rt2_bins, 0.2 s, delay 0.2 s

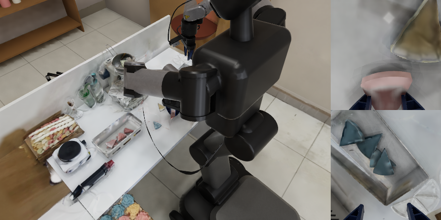R 430 -261 166, 0 0 -100, 89 -45 0, 42. L 252 40 29, -1 1 -100, -91 -42 0, 27. Camera -276 610 1011, 45 -44 -77, -70 -72 0

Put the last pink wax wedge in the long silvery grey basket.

0 128 128 128 128 128 128 151 126 131 155 128 128 128 204
